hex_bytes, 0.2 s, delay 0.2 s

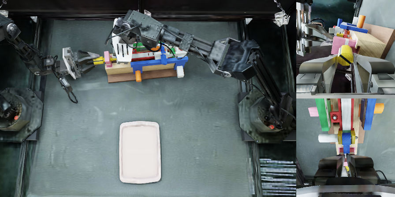R -107 856 387, -27 96 -2, 9 0 -100, 1. L -178 901 382, 99 0 12, 3 98 -20, 25. Camera 993, 1 97 25, 100 -1 0

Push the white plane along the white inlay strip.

7FB8037FE800800800FDF80E80680080A8148124E7
